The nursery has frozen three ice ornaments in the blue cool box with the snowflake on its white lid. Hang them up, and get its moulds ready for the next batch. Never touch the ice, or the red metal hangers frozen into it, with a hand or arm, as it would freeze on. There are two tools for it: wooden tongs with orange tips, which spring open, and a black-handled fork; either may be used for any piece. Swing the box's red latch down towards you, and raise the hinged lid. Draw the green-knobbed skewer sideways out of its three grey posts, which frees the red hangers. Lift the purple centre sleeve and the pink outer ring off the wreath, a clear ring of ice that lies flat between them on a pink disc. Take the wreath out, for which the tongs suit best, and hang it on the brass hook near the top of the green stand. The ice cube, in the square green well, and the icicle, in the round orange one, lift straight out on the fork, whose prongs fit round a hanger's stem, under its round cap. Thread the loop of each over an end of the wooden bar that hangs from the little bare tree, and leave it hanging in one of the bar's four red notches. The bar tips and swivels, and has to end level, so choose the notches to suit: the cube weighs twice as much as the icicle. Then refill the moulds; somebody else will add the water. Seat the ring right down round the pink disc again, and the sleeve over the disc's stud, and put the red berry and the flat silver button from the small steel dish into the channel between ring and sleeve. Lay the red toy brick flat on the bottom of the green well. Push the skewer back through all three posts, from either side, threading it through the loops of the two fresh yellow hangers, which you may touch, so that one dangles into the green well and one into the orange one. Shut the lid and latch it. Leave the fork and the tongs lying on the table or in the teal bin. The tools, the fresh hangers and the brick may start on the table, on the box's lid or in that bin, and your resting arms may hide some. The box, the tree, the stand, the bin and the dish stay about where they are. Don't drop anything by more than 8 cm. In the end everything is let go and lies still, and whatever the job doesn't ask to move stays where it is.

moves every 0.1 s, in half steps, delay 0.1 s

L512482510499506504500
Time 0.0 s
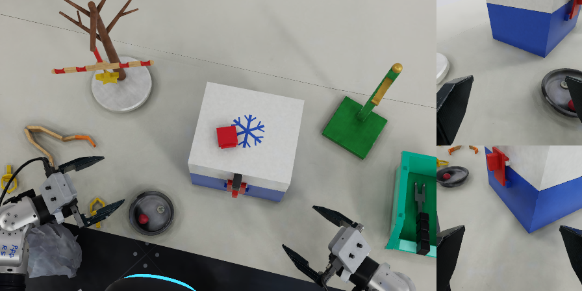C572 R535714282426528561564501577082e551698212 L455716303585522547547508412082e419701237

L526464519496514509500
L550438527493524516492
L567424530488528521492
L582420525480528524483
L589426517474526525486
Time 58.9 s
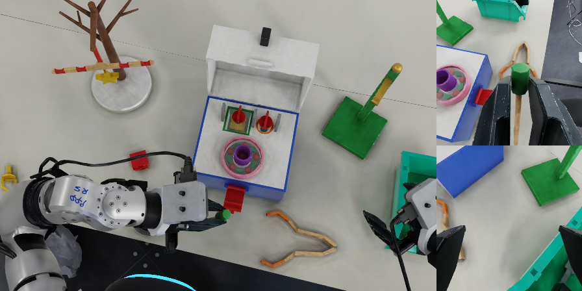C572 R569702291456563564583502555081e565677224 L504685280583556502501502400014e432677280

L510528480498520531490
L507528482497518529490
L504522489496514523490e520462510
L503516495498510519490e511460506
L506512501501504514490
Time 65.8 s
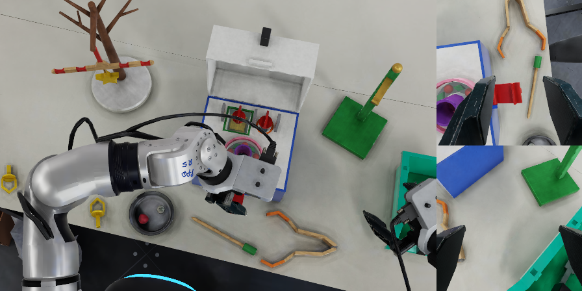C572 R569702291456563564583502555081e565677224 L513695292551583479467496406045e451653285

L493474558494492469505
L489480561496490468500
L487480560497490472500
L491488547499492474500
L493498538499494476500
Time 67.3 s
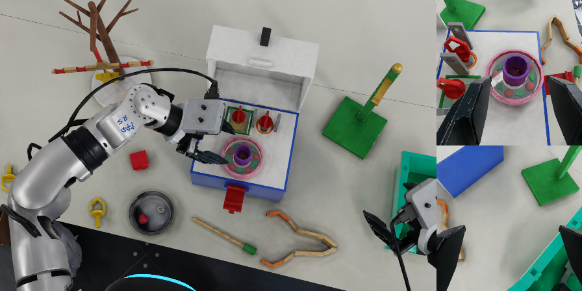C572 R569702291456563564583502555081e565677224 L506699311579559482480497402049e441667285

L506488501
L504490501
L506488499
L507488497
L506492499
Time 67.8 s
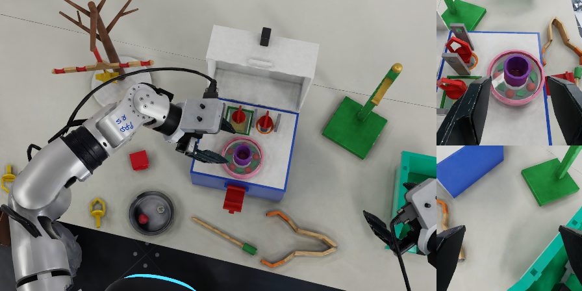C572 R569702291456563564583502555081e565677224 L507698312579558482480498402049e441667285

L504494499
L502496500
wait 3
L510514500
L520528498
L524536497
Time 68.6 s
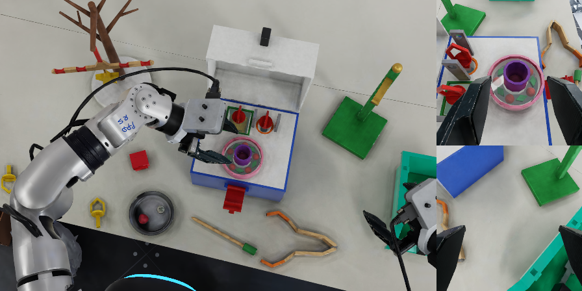C572 R569702291456563564583502555081e565677224 L508698311580557482479498402049e442668286

L520538498
L518536497
L516534497
L508524498
L502516498
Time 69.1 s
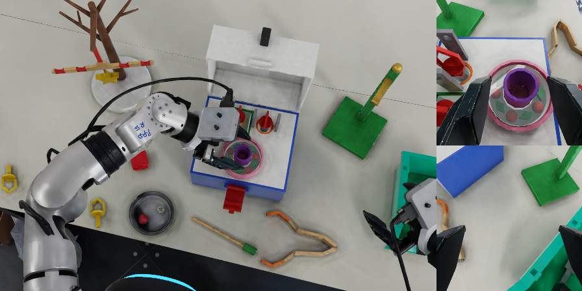C572 R569702291456563564583502555081e565677224 L513704311580557482479499402049e446671286

L498512498500498502460
L497510496500500502460
L497508496500500502465
L496510501498498502471
L496508499498498502471
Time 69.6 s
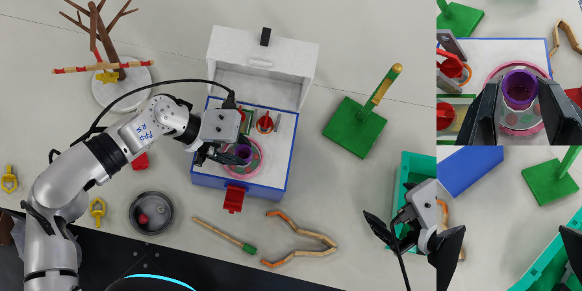C572 R569702291456563564583502555081e565677224 L514705310580557483479499402029e446672286

L496508501498498502472
L496496501
L496482501
L498472498
L498462502
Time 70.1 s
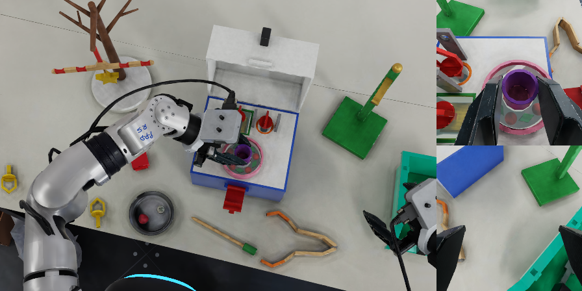C572 R569702291456563564583502555081e565677224 L514704310580558483480499402029e446671286

L496470503
L500478502
L500484502
L500486502
L500486502
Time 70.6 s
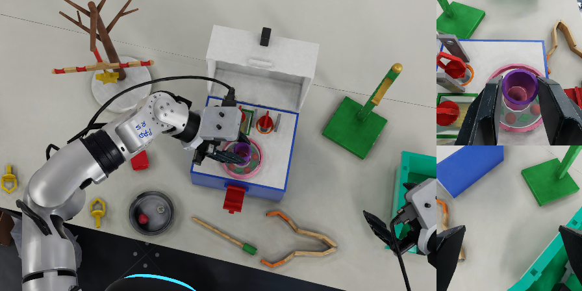C572 R569702291456563564583502555081e565677224 L513702310579559483480499402029e446669286

L500486502
L500488502
L506490499
L506494499
L504496499
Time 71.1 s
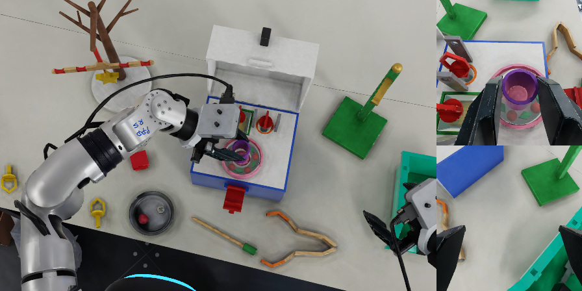C572 R569702291456563564583502555081e565677224 L513700311580558484481499402029e445669286

L504498499
L504500497
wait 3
R478500510498498502500 L492482502
R455500521497496505500 L484462503500496498490
R430498528495490507500 L460458506499490496490
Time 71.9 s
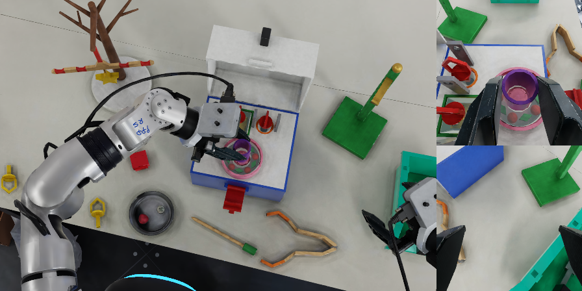C572 R567702292456563564583502555081e565677224 L513698311580558484481500402029e444668286

R419496526493488505500 L442468507499484494490
R417496524493486503500 L434472507499482494490
R416496520494484501500 L434486505497482494490
R416498516498484498500 L430494505497482494490
R415498514499482496500 L428502508497480493490
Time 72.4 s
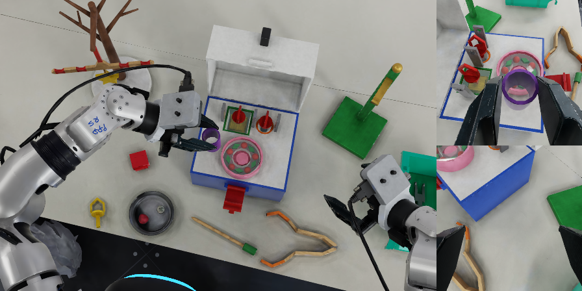C572 R551700299449564558578505563081e564677230 L499692314584555494494499400029e432665282

R438498508499488496500 L452498505497486494490
R441504511498490498500 L454504505497486496490
R432508517498492498500 L442512507497482496490
R419510522500490498500 L425520510495478497490
R443512511500492498500 L450512506497486496490
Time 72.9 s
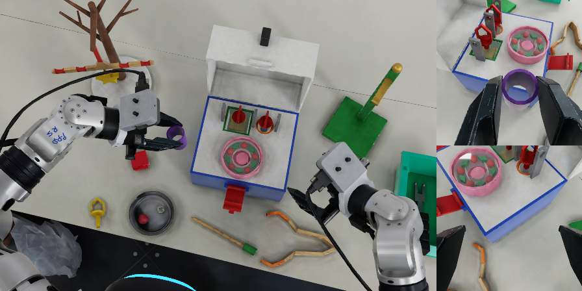C572 R535699302446565553572503570081e563680236 L484694315585552505508497400029e422665275

R445512513498494498500 L450512506498486498490
R438510518500494500500 L438520508496480499490
R425512521500492500500 L423526511496476499490
R453512511 L451516508498484498490
R465508509 L451516508498484498490
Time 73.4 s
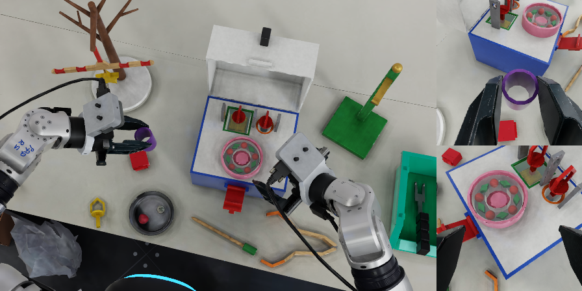C572 R522702306443565551568503573081e559684244 L471698317584552515521494403029e416665269

R469504510502496498500 L436524508496480501490
R460502512 L418530510494474503490
R475502509 L444520507496482503490
R487500505 L444522505496482503490e488506478
R494498503 L432528505494478503490e485506476
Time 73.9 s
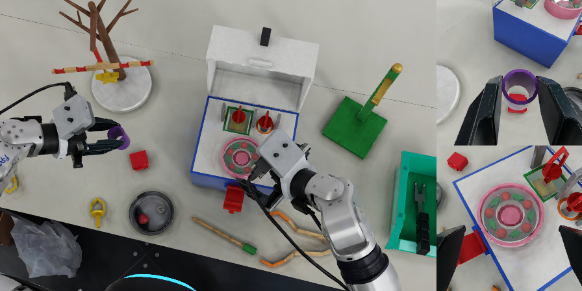C572 R516703307442565549567503574081e557685248 L460702318582552525534492406029e412664264

R494496503 L416526510497472505490
R494494503 L443510509501482504490
R494494503 L442516505499480504490
R494496503 L429522503499476504490
L413530505497470507490
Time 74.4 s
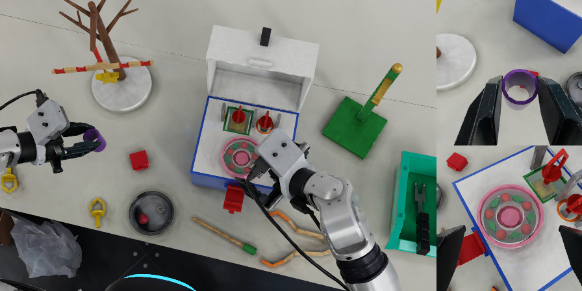C572 R516703308443565549567502574081e556685248 L446707319576554537549490414029e410665261

L440522504497480507490
L437526502499480506490
L424534498500476508490
L410540497500470510490
L414544498502470512490
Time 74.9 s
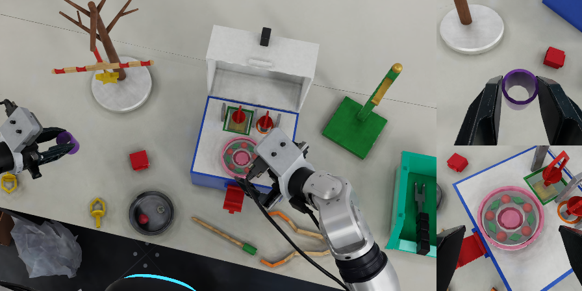C572 R515703308442565549567502575081e556685249 L434712320568556548562492422029e409666259

L422546497504474511490
L434544494504478509490
L452532493502486508490
L464530493499490506490
L472536493497492507490
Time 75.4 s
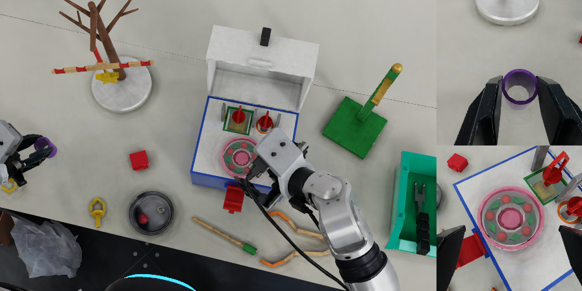C572 R515703308442565549566502575081e556685249 L422719321558556559573497431029e409670258

L474538491497494507490
L475534488497494507490
L477530486495496507490
L481528487493498507490
L481528487493498507490
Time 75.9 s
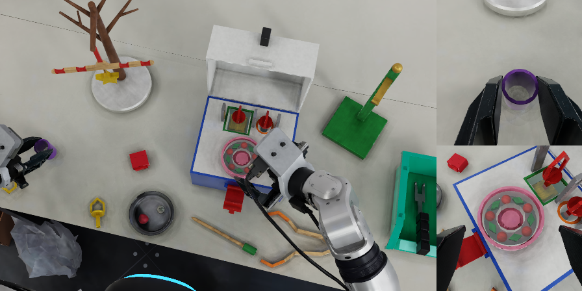C572 R515703308442565549566502575081e556685249 L421724321556555562575498434029e410674258

L483530487495498507490
L485530487495500507490
L483526485495500507490
L483520485493500507490
L483514485493500507490
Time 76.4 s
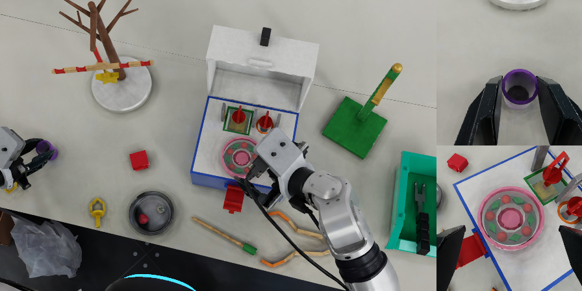C572 R515703308442565549566502575081e556685249 L420727322556554563575499434029e411677259

L485514485493500505521
L485514487493498505521
L485514487493498505517
L489512488495498505500
L492506491
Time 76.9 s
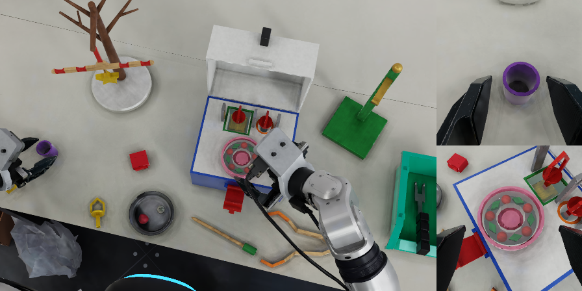C572 R515703308442565549566502575081e556685249 L419728320555556562575498434049e411677259

L495502497
hold
hold
hold
hold
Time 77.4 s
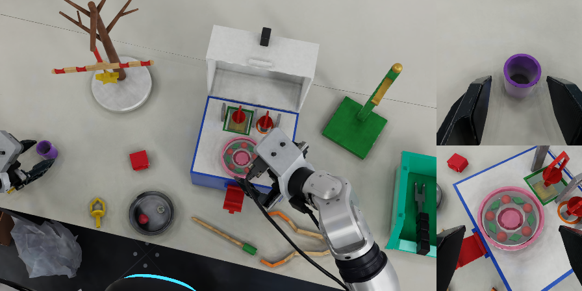C572 R515703308442565549566502575081e556686249 L419728320554558561576499435049e410676258

hold
R491516508 L497478494
R483530516 L492456489
R481536520 L493446487
R487536517 L498446492
R489532514 L502466498
R488530512 L504484501
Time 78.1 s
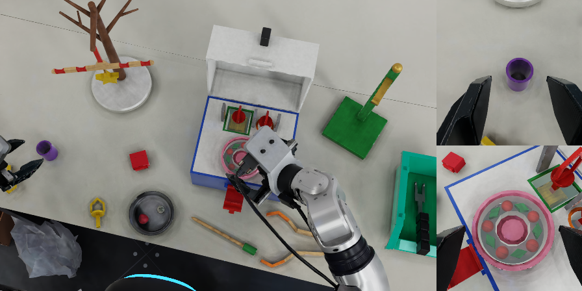C572 R511708311442565549566502575081e554688251 L416720317553559561575500434049e408669256

R495522507 L503496504
R498512502 L500496502
R502506500498500500460 L501496504
R502506500498500500460 L501496504
R502504500498500500460 L500496502
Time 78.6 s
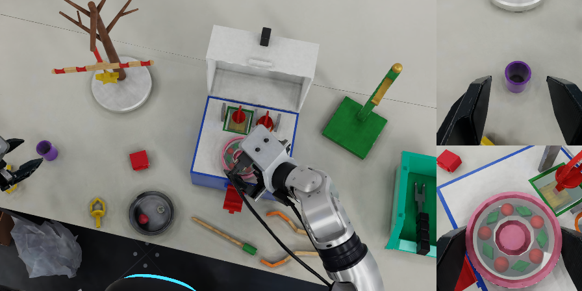C572 R510711312442565549566502575072e552690251 L416719317554559561575499434049e408668255

R502504500498500500460
R502504498498500498460
R502494498
R502484498
R500478498
